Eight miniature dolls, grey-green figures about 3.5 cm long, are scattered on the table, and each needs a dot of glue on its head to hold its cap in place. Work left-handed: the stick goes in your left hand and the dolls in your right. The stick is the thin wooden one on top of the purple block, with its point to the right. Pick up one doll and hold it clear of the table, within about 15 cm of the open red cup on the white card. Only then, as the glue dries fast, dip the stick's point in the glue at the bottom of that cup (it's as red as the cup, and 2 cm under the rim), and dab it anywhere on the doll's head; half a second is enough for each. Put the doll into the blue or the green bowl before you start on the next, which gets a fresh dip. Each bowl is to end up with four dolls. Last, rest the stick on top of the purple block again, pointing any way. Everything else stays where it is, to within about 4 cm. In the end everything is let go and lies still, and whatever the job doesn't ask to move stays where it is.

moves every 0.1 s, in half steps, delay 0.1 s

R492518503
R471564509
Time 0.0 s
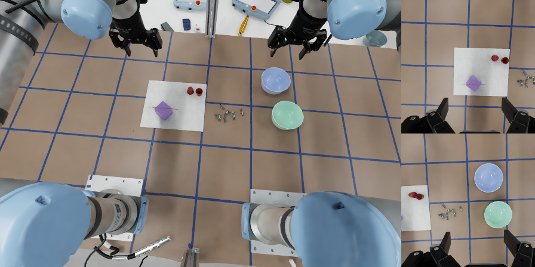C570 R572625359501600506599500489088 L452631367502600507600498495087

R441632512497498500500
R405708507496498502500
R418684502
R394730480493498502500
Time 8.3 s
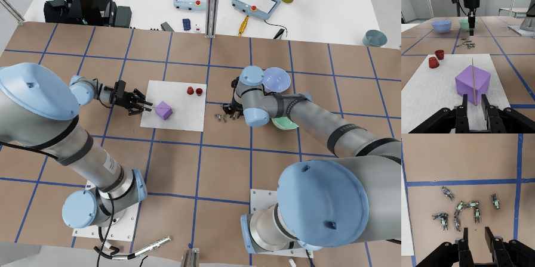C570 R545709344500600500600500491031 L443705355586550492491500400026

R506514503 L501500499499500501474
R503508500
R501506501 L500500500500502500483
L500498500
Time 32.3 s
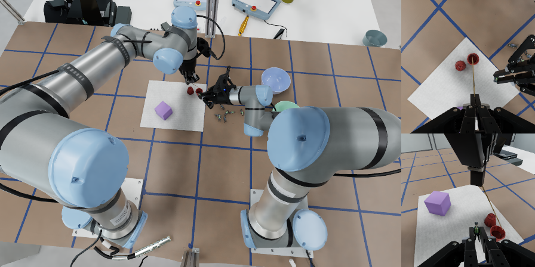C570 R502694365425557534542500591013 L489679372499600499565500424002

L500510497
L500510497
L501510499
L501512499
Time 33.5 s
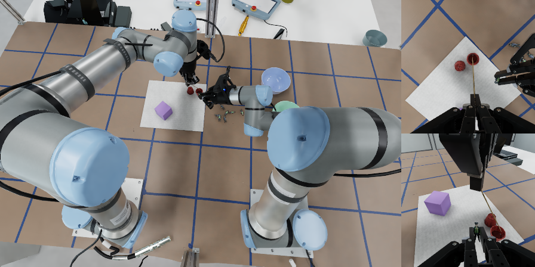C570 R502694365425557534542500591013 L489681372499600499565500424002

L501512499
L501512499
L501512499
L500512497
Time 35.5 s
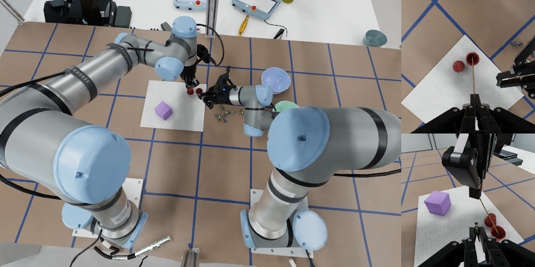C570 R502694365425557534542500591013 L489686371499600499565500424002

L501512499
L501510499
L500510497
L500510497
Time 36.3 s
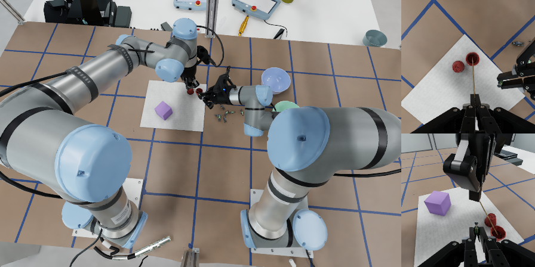C570 R502694365425557534542500591013 L489687371499600499565500424002

L501510499
L500510497
L500510497
L500508497
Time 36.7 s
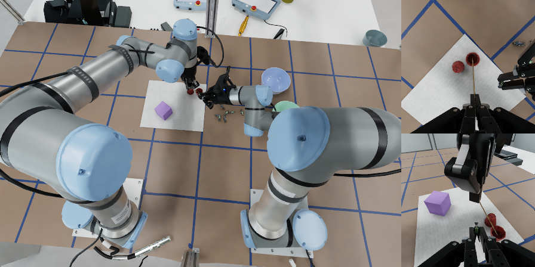C570 R502694365425557534542500591013 L489688371499600499565500424002

L499506499
L500504500
hold
hold
L500500500
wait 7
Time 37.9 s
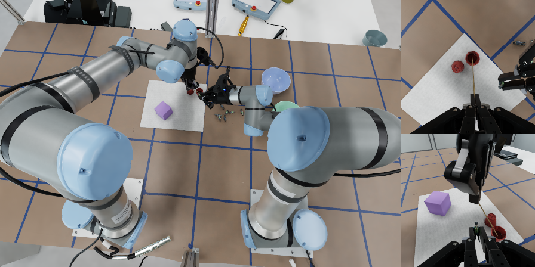C570 R502694365425557534542500591013 L489689371499600499565500424002

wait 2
L500480500
L500460500
L498426493
L496394486
L488378460
L479372433
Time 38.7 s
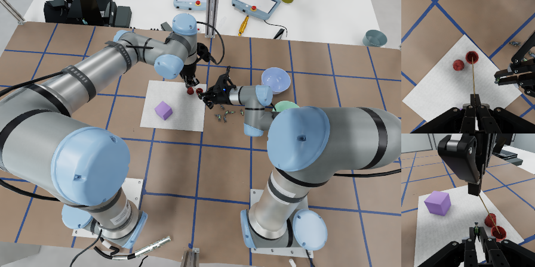C570 R502694365425557534542500591013 L488682370499600499565500424002

L474376415
L471382404
L474402409
L477418421
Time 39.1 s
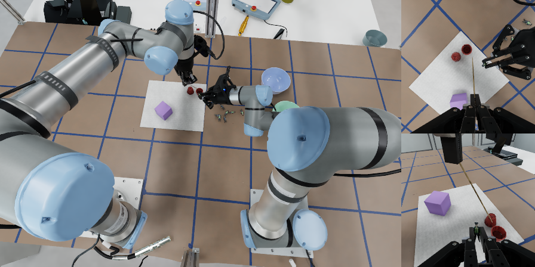C570 R502694365425557534542500591013 L486667362499600499565500424002

L483444444
L490464464
L495482479
L497492489
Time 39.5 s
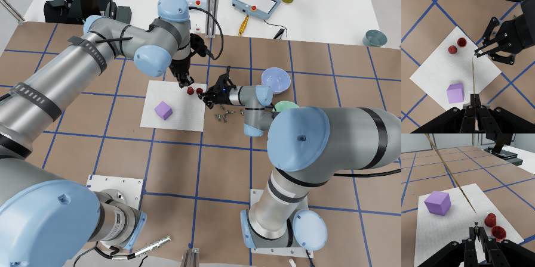C570 R502694365425557534542500591013 L484659355499600499565500424002

L498496493
L498498496
hold
hold
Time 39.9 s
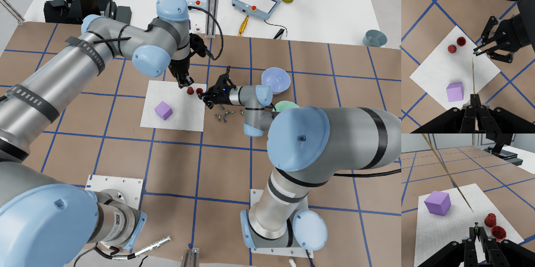C570 R502694365425557534542500591013 L483658353499600499565500424002

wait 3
L503502500
L504504501
L507504501
L509506502
L510508501
L511508502
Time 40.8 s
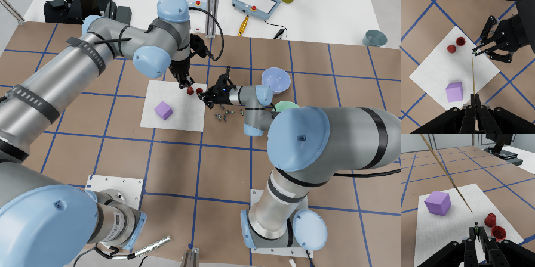C570 R502694365425557534542500591013 L484658353499600499565500424002

L511506502
L510506504
L507504504
L506504503
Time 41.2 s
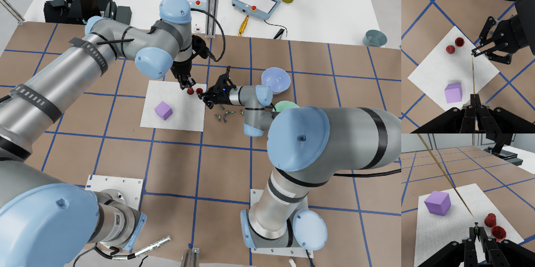C570 R502694365425557534542500591013 L485659353499600499565500424002

L506506503
L506506503
L504506501
L501508501
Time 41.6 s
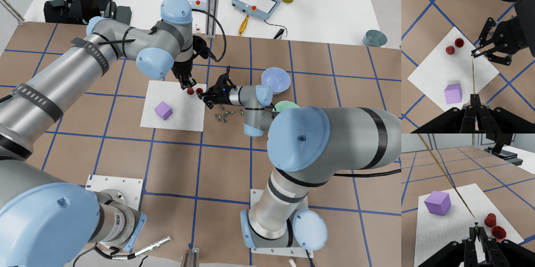C570 R502694365425557534542500591013 L486659353499600499565500424002

L501508501
L501510501
L501510501
L500510500
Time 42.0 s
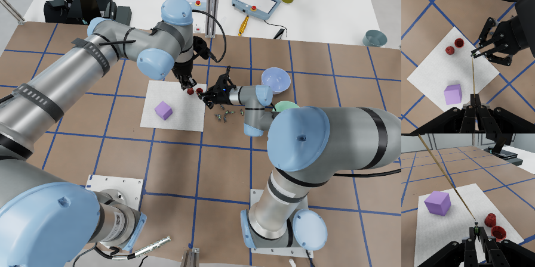C570 R502694365425557534542500591013 L486660353499600499565500424002

L500510500
L500510500
L500510500
L500508500
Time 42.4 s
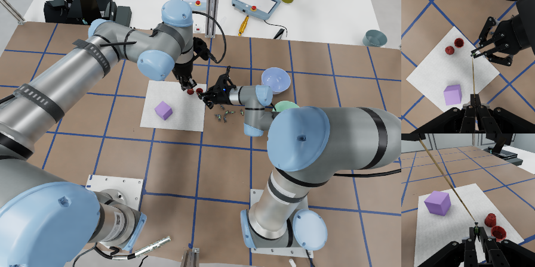C570 R502694365425557534542500591013 L486661353499600499565500424002

L500508500
L500506500
L500506500
L501504501
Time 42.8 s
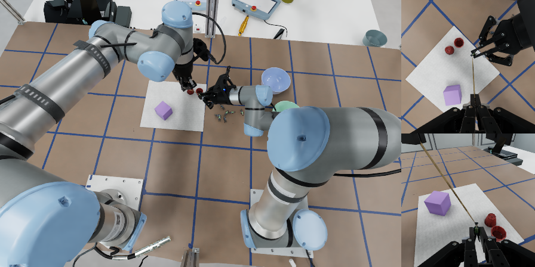C570 R503695365425557534542500591013 L486662353499600499565500424002

hold
hold
hold
hold
hold
L500502503
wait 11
R509502505500502497490
R535506518498506490490
R576514536496512480490
R627520550491520468490
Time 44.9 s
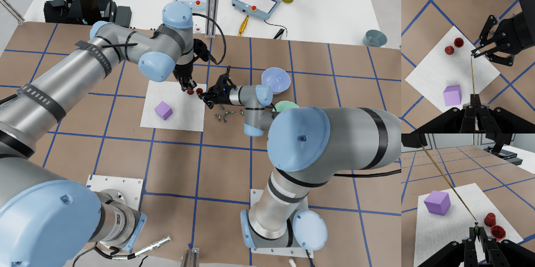C570 R504695366426558534542500591013 L486662353499600499565500424002

R682526558488524457490
R732528553481528446490
R775526535475528438490
R723518518479522449490
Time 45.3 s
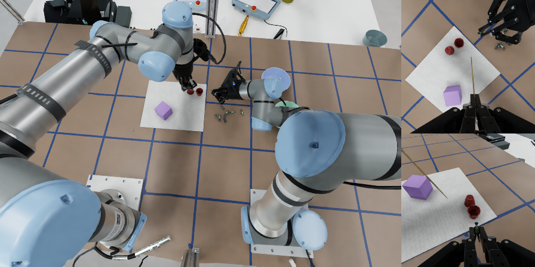C570 R523698372440571538550496586013 L486662353499600499565500424002

R743512492473520446490
R759502463467518444490
R708498463473512455490
R727488435466512451490
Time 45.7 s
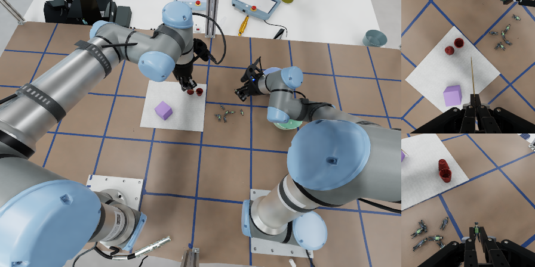C570 R553699373462586534557493582013 L486662353499600499565500424002

R734478409461508451490
R746466382455508449490
R691470400462504461490
R678464388463502464490
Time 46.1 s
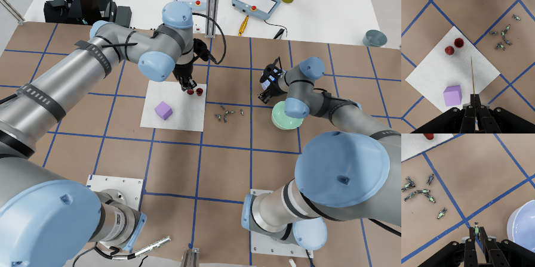C570 R584697362485597519559494580013 L486662353499600499565500424002

R657460388463500469490
R637460392466500475490
R608464409472500480490
R573474437481500485490
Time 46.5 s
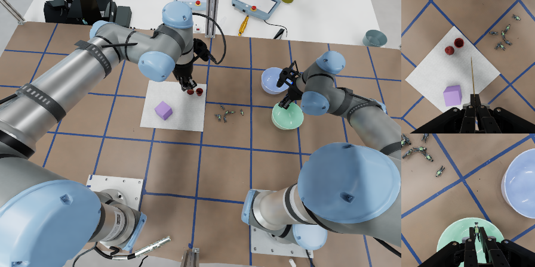C570 R600693351495600506559498581013 L486662353499600499565500424002

R543484461488500492490
R523492480494500495490
R512496489
R507498495
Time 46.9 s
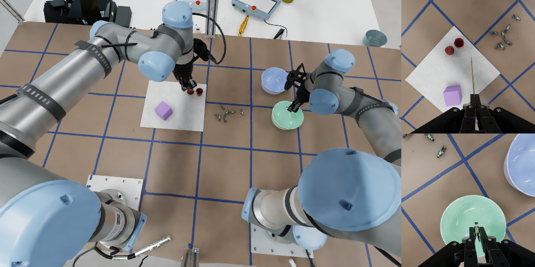C570 R606691345500600500559500581013 L486662353499600499565500424002

R503498497
hold
hold
hold
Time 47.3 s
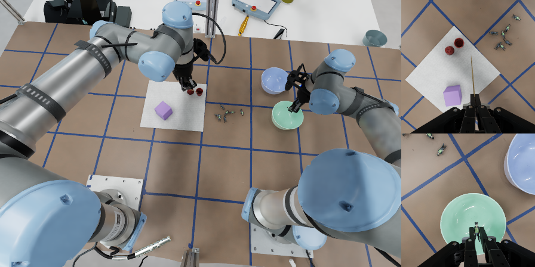C570 R607690344500600500559500581013 L486662353499600499565500424002

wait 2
R500512500500502500490
R500522500500504500490
R501532499500506500490
R500540497499508501490
R500544497499508501490
R500544497499508501490
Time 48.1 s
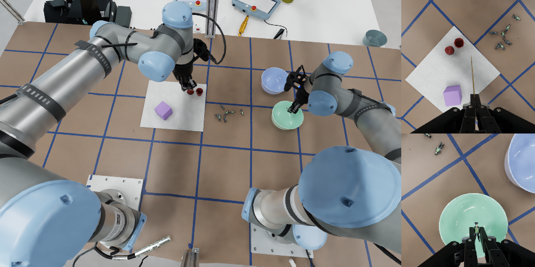C570 R607694344500600500561500580013 L486662353499600499565500424002

R500546497500508500490
R500546497500508500490
R500546497500510500490
R501546496500510500490
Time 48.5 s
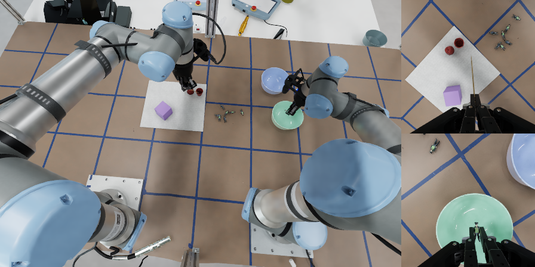C570 R607698344500600500563500578013 L486662353499600499565500424002

R501546496500510500490
R501546496500508500490
R501546496500508500490
R501546496500508500490
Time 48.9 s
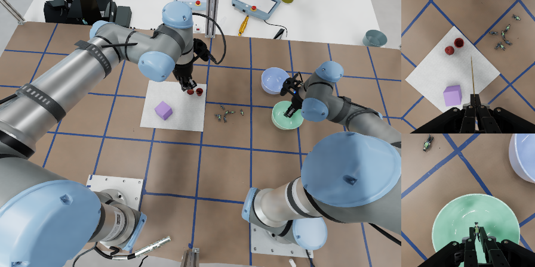C570 R607703344500600500566500575013 L486662353499600499565500424002

R501546496500508500490
R500546494500510500490
R500546494500510500490
R498544496499510501490
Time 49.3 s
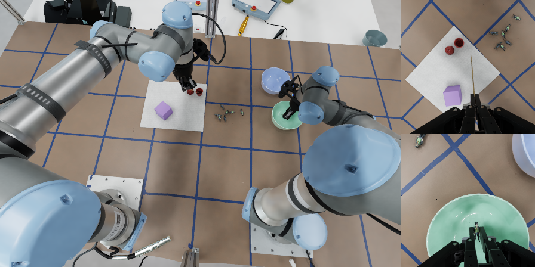C570 R607709344500600500569500573013 L486662353499600499565500424002

R500534497499506501518
R500524497499504501518
R499486499500506500518
R499452499500508500518
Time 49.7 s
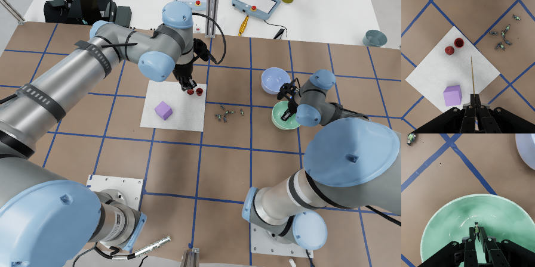C570 R607712343500600500571500571015 L486662353499600499565500424002

R485406502500510500513
R472366507500510500500
R459364509500512500500
R452372511500512500500
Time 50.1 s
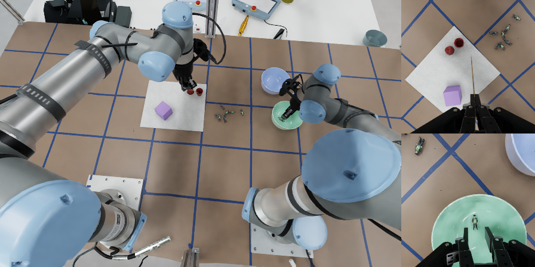C570 R606703344500600500573500568031 L486662353499600499565500424002

R461408508500510500500
R472442504500506500500
R483468504
R490484502
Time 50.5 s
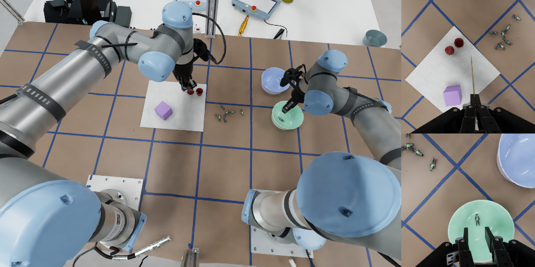C570 R601691345500600500576500565031 L486662353499600499565500424002

R496494502
hold
hold
hold
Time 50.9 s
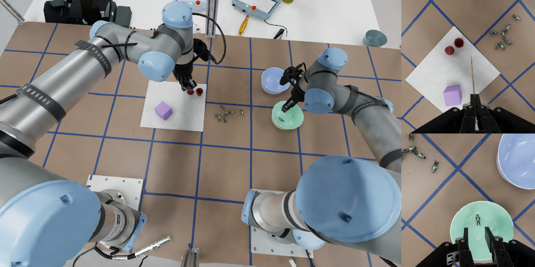C570 R601689345500600500576500565031 L486662353499600499565500424002

hold
R489504506
R455516524500504500500
R403532548500506500500
R342552571500510500500
R284572583500512500500
R317562567500510500500
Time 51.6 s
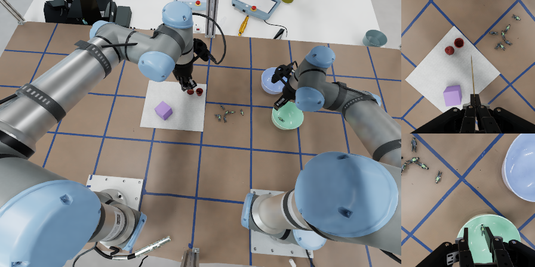C570 R588693351500600500578500562031 L486662353499600499565500424002

R282574560500512500500
R262582547500512500500
R308566532500510500500
R296572521500510500500
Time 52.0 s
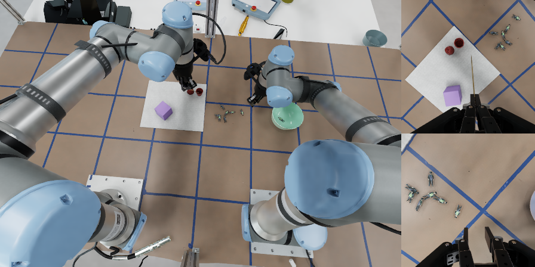C570 R561702358500600500581500559031 L486662353499600499565500424002

R308568508500510500500
R337560502500508500500
R382544499
R428528497
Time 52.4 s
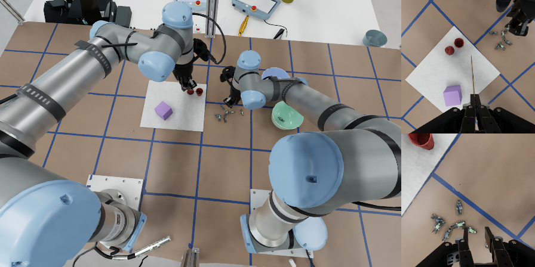C570 R542709360500600500583500556031 L486662353499600499565500424002

R462516498
R482508500
R492506500
R497504500
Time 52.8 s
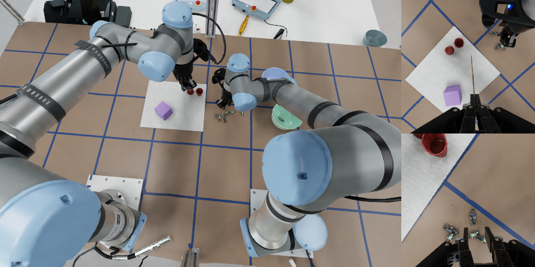C570 R535711359500600500584500555031 L486662353499600499565500424002

hold
hold
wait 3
R496504504500498500491 L500506508
R491508510500498500491 L501514517
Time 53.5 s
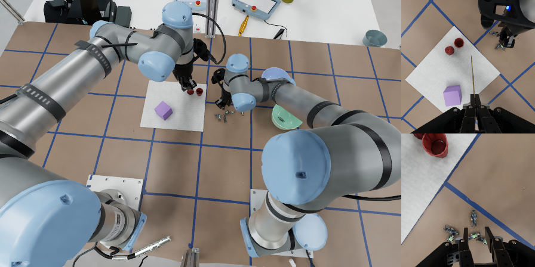C570 R535712359500600500584500555031 L486662353499600499565500424002

R487514515500498500491 L503520524
R483518519 L502524531
R485522516 L503524535
R488528513 L503526535
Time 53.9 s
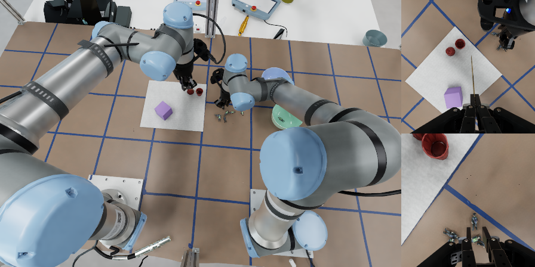C570 R534713361500600499583500556022 L486664356499600499565500424002

R492528509 L505526537
R495530506 L505526537
R496524504 L502526537
R497520503 L502526537
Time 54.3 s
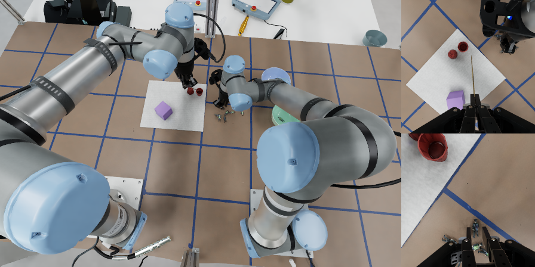C570 R533717362500600500583500556022 L487668360499600499565500424002

R497514500 L503528535
R499510499 L503528535
R499506499 L503526530
L503522524
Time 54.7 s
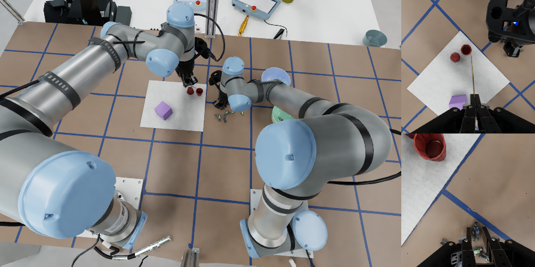C570 R533719362500600500583500556022 L487671364499600499565500424002

L502516518
L501512514
R500500500500498500479 L501510511
R500500500500498500479 L501510511
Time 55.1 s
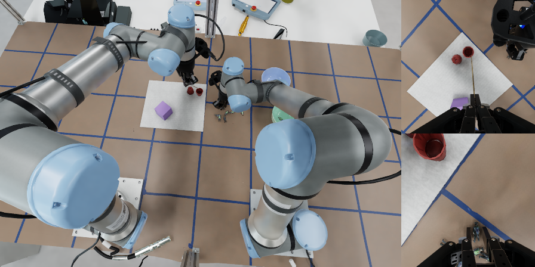C570 R533719362500600500583500556022 L487673366499600499565500424002

R500500500500498500479 L499508510
L500508508
R500488500501498501489 L500508508
R500476500503498503489 L502506507
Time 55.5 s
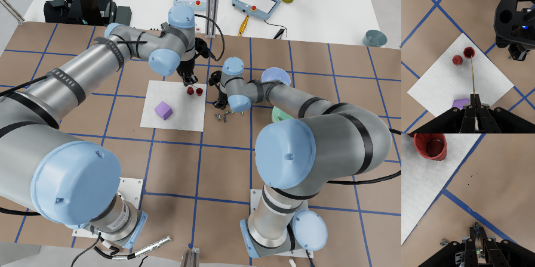C570 R533719362500600500583500556012 L487674367499600499565500424002

R500464500503498503489 L502506507
R500464500 L500504506
R493462502513492509490 L500506506
R486462504524484519490 L500506506
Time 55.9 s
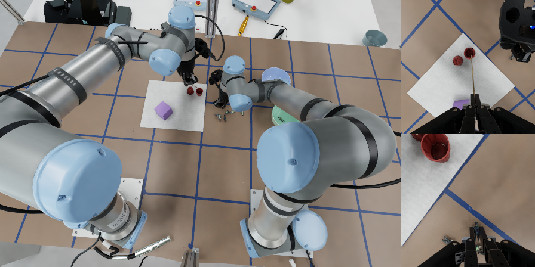C570 R532716362499600501582500557012 L487675367499600499565500424002

R476466506533478527490 L500508508
R469468507539474532490 L500508508
R464470508537474531490 L500508508
R459470506536476529490 L500506506
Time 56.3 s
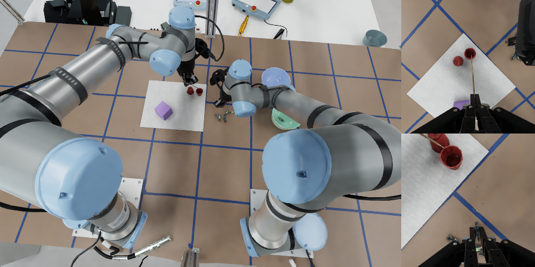C570 R530712363489599512577501564012 L487676368499600499565500424002

R459470506531478528490 L500506506
R458468505530478527490 L500506506
R458468505527480527490 L500506506
R458468505525480526490 L500506506
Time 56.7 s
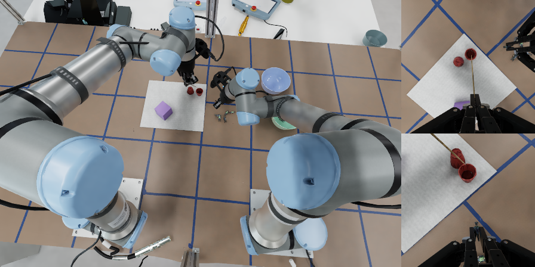C570 R524709363474594524569500572012 L487677369499600499565500424002

R463472505521484522490 L500506506
R463472505518484522490 L500506506
R463472505518484522490 L500504506
R461472505520484523490 L500504506
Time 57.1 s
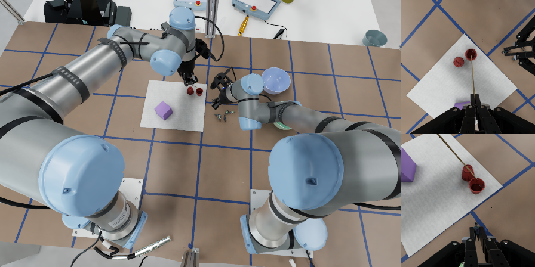C570 R520706364465589529564500576012 L487677369499600499565500424002

R466474505517486520490 L500504506
R465476503517486523490 L500504506
R465476503515486522490 L500504506
R465476503515486522490 L502504504
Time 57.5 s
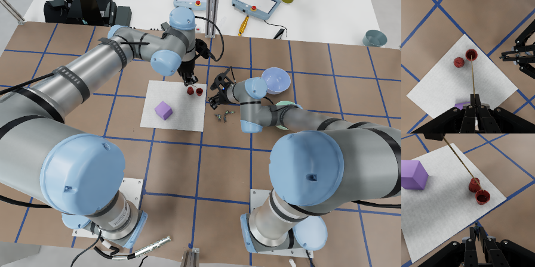C570 R515703364454582533559500581012 L487678369499600499565500424002

R468476503515486522490 L502504504
R476482503512490516490 L500504503
R477484501509490516490
R479484503508490515490
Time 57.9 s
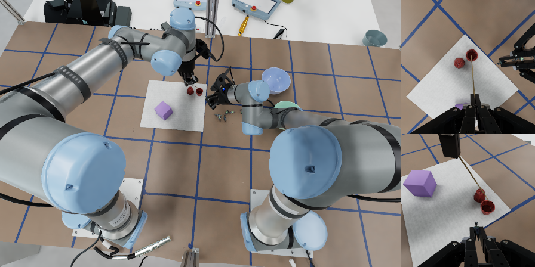C570 R511700364445576535554500584012 L487678370499600499565500424002

R479484503508490515490
R479484503508490515490
R479486503509492514490
R482488502508492512490
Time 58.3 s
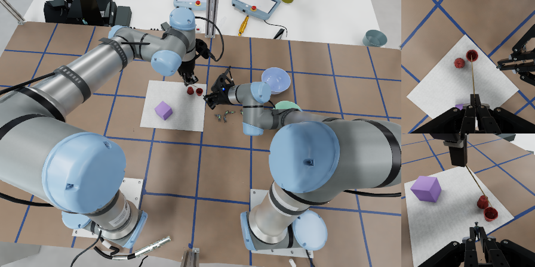C570 R509698365439571535551500586012 L487678370499600499565500424002

R483488501508494512490
R487490502505494510490
R489492501505494510490
R490492502503494508490
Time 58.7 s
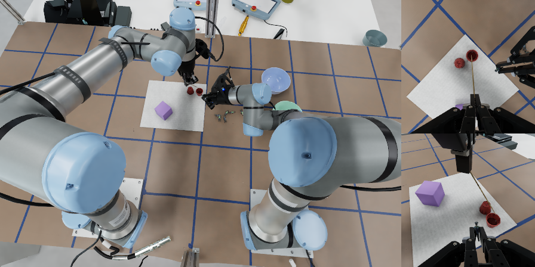C570 R507697365436568536548500588012 L487678370499600499565500424002

R490492502503496508490
R490492502503496508490
R490492502503496508490
R492492503505496507490
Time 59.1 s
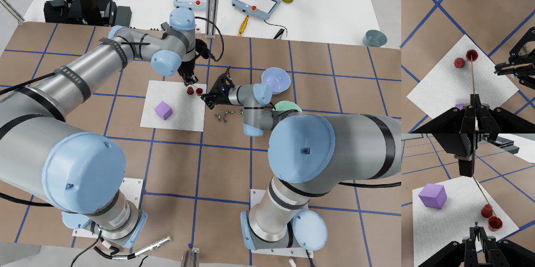C570 R505697365433565535546500589012 L487678370499600499565500424002

R492492503505496507490
R493492502505496507490
R493492502505496507490
R493494502503496505490
